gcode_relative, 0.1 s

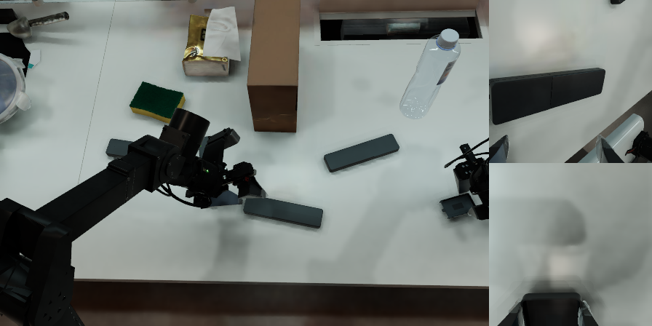R 319 -362 19, -2 1 -100, -97 -26 2, 37. L 304 51 75, -2 -68 -74, -4 -74 68, 56. Camera -1 4 864, 43 7 -90, 3 -100 -6

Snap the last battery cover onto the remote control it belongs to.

T1 G91 G1 X0.7 Y17.2 Z12.9 A4.3 B-1.7 C8.4 S26.2
T2 G91 G1 X0.4 Y1.2 Z2.3 A-4.8 B-8.1 C-5.1 S56.3
